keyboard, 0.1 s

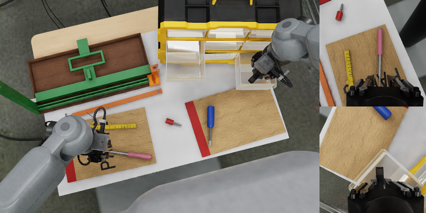R 318 1110 344, 0 100 0, -70 0 71, 17. L -162 1133 100, 21 98 -3, -13 0 -99, 31. Camera 1197, 0 98 21, 100 0 0

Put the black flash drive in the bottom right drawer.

R> d1 f5 s1 x17 L> x1
